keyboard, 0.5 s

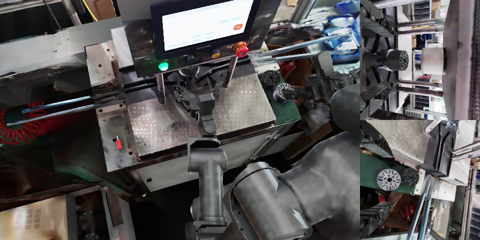R 437 963 538, -32 79 52, 86 1 51, 105. L 47 913 540, -20 13 97, 98 0 20, 105. Camera 1423, 0 93 38, 100 0 0

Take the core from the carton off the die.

L> a1 f4 w7
